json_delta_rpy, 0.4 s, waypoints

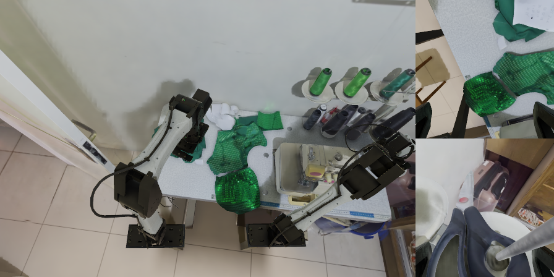R 293 -745 145, 19 -79 -58, -94 -32 13, 93. L 276 83 290, 0 1 -100, 90 -43 0, 98. Camera -81 30 1048, 46 0 -89, -1 -100 0

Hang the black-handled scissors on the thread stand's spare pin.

{"right": {"position": {"x": -12.1, "y": 35.1, "z": 31.7}, "rotation": {"roll": -0.3, "pitch": -0.3, "yaw": -0.3}, "grip": 0.97}, "left": {"position": {"x": -0.1, "y": 0.0, "z": 0.1}, "grip": 1.00}}
